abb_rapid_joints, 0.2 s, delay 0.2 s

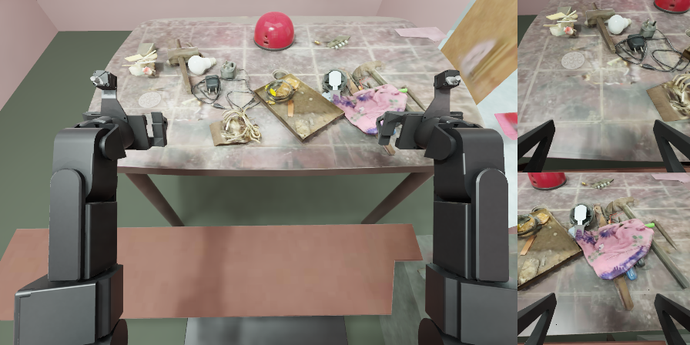R joints -5 12 -7 -110 -14 3 62, 566 -287 144, 82 0 -58, 0 -100 0, 99. L joints 5 -13 7 110 15 -2 -62, 564 287 142, 81 -1 -58, -1 -100 0, 99. Torso joints 60. Base. Camera 219 26 529, 49 0 -87, 1 -100 0
T_ROB_R: MoveAbsJ [-5.1,11.9,-7.4,-110.1,-13.9,2.6,61.6], vmax, fine, tool0;
T_ROB_R: g_MoveTo 99.3;
T_ROB_L: MoveAbsJ [4.5,-12.6,7.2,110.5,14.7,-2.4,-61.6], vmax, fine, tool0;
T_ROB_L: g_MoveTo 99.3;
Set_torso [60.0];
Set_base [0.0,0.0,0.0];

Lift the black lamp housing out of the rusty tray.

Set_base [20.7,-0.5,0.0];
